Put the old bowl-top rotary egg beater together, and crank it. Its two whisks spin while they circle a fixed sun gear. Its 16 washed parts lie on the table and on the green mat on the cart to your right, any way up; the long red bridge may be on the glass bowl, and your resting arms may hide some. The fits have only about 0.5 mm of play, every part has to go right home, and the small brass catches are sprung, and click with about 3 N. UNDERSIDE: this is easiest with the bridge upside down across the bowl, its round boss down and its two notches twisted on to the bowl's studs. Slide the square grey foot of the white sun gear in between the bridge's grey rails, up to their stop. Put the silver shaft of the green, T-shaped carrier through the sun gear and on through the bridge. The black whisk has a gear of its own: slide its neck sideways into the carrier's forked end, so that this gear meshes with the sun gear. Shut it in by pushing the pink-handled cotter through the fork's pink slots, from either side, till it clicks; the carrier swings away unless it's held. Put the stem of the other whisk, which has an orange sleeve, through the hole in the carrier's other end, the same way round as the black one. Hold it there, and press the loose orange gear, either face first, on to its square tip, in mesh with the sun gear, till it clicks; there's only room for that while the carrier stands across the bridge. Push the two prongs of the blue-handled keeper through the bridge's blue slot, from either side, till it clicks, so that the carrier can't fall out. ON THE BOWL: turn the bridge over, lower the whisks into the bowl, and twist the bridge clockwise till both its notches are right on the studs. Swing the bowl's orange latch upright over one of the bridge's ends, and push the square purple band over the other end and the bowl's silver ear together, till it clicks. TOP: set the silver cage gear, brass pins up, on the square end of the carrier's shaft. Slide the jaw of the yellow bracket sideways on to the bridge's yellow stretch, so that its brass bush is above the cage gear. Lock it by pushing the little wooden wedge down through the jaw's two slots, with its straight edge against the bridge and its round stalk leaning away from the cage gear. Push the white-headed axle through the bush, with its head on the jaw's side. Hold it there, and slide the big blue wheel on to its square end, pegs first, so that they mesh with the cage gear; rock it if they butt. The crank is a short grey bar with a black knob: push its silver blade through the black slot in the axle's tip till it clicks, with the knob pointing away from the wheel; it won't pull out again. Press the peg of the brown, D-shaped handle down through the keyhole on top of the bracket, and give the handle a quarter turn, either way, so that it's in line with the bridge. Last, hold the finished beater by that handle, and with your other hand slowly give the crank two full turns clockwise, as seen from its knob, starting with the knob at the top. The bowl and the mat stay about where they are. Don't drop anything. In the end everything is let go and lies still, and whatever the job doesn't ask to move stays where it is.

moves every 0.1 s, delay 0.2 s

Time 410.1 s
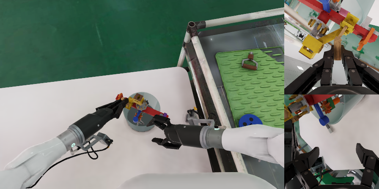C567 R505719303429566524540565435069e589602256 L482715335561543567423553535013e392639228

L499502501
L500503500
L501505500
L501507499
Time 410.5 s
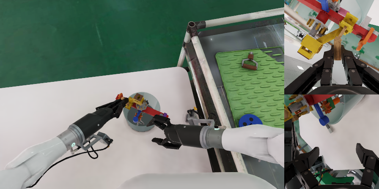C567 R505719303429566524540565435069e589602256 L482715336560543567423553535013e393640228

L500507499
L500505499
L501505500
L501507500
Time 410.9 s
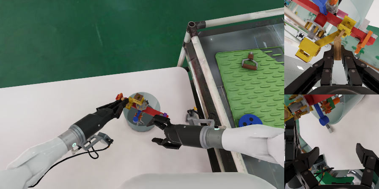C567 R505719303429566524540565435069e589602256 L482717336560543567423553535013e394640229

L501507499
L500508499
L500508499
L500506499
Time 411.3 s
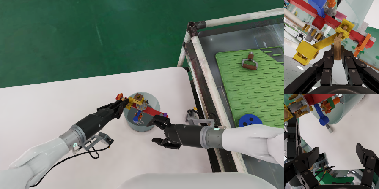C567 R505719303429566524540565435069e589602256 L482719336560543567423553535013e395642229

L500506499
L500508499
L500507499
L500500500
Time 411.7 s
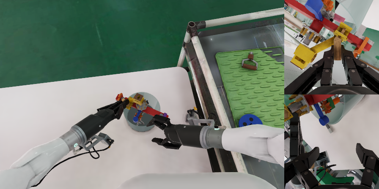C567 R505719303429566524540565435069e589602256 L482721336561543567423553536013e396643229

L500500500
hold
hold
hold
